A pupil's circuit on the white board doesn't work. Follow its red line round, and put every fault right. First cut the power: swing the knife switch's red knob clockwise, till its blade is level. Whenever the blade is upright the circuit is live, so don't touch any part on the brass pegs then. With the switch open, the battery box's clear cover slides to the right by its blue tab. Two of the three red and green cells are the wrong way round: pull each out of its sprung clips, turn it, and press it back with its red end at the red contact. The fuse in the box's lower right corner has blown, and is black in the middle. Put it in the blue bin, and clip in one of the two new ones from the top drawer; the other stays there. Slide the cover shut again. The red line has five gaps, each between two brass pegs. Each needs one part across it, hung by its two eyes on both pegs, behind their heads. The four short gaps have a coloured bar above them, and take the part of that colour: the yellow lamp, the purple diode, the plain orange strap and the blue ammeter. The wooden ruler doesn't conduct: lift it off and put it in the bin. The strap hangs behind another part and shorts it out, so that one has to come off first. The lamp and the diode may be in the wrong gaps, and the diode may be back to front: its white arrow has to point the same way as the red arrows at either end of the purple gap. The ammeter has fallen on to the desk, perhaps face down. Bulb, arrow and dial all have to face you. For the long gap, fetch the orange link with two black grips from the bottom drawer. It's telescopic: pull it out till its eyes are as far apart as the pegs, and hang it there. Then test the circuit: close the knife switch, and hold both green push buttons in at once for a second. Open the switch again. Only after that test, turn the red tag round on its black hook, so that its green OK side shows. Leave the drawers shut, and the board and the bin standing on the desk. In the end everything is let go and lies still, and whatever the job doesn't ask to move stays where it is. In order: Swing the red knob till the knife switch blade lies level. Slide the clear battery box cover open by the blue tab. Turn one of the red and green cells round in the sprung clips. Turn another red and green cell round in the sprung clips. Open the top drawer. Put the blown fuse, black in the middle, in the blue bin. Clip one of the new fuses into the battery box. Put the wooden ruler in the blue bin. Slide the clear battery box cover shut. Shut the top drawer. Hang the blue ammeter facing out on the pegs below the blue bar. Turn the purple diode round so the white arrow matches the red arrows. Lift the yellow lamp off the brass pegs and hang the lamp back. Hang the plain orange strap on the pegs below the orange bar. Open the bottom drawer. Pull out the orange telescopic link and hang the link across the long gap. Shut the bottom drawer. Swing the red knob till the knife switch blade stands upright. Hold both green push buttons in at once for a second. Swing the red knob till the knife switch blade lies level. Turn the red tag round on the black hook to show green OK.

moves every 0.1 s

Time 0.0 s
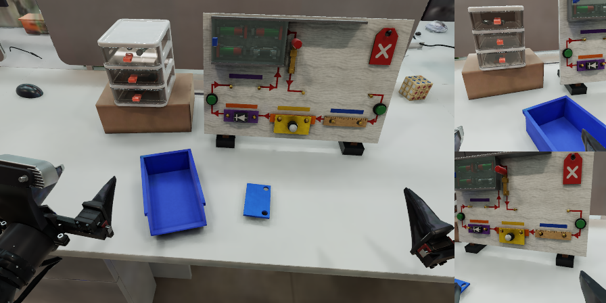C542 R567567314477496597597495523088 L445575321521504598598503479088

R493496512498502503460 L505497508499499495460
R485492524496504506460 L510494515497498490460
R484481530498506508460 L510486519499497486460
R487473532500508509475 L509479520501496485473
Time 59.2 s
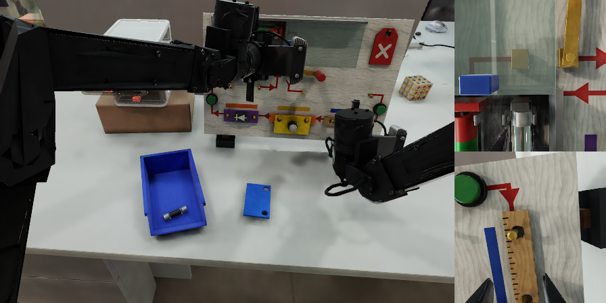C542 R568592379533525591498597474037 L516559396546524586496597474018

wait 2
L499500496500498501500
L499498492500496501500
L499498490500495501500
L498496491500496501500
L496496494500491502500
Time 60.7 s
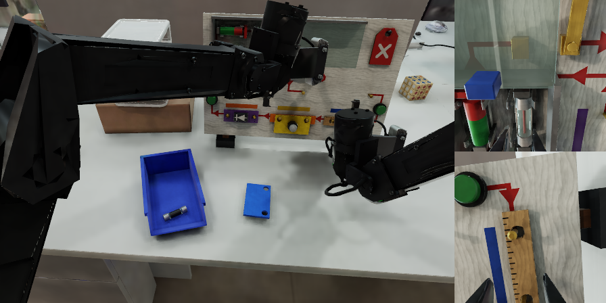C542 R568592379533525591498597474037 L515557390508526596496597475018

L496501500
L497501500
L498501500
hold
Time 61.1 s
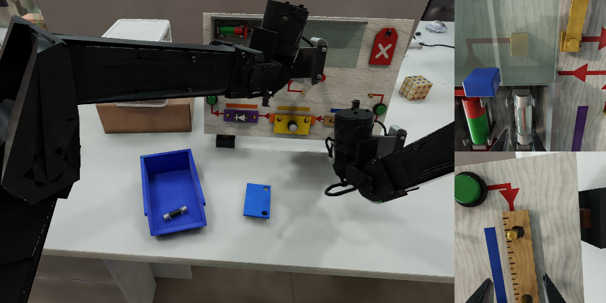C542 R568592379533525591498597474037 L514557390507526596496597474018

hold
L499501503500500500489
L500502506500500500489
L501501505
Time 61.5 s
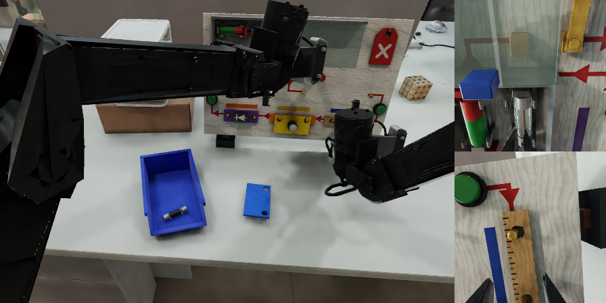C542 R568592379533525591498597474037 L514558391507526596496597474004

L501501503
L501500504
L502501504
L501502504
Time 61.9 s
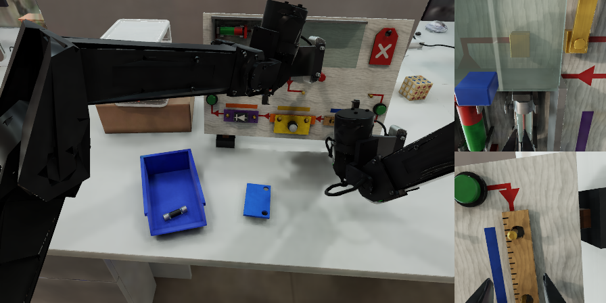C542 R568592379533525591498597474037 L514558393506526596496597474004

L501502504
L501501505
L502501503
hold
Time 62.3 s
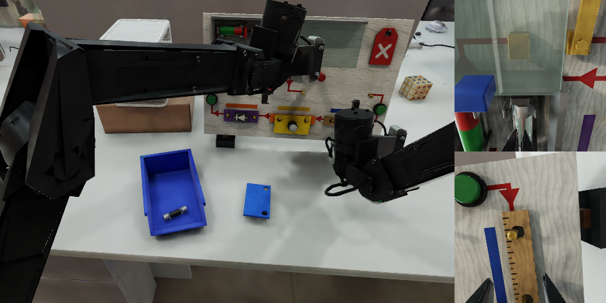C542 R568592379533525591498597474037 L514558394506526596496597474004

hold
hold
hold
hold
R500501504 L502494487500501500522
